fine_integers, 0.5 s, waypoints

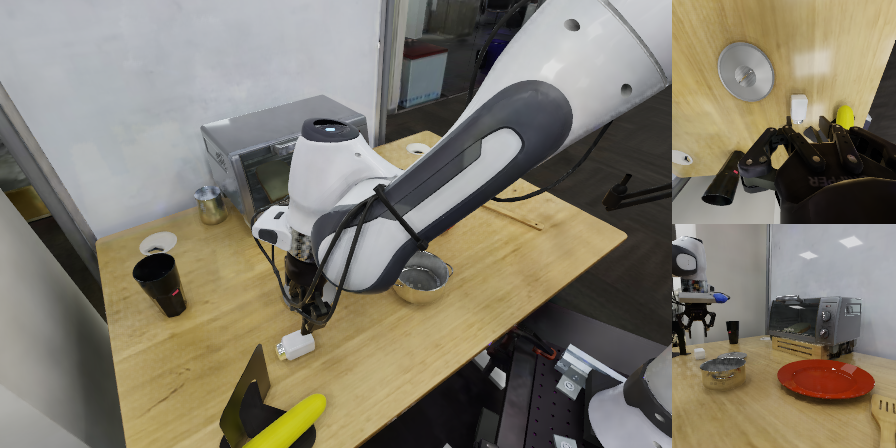R 554 164 99, 9 15 -98, -84 54 0, 52. Camera 324 431 615, 39 -65 -65, -86 -51 0
55353,16368,9868,-14266,26199,1322,5223

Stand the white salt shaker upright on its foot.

56104,17053,4591,-14391,26223,1304,5210
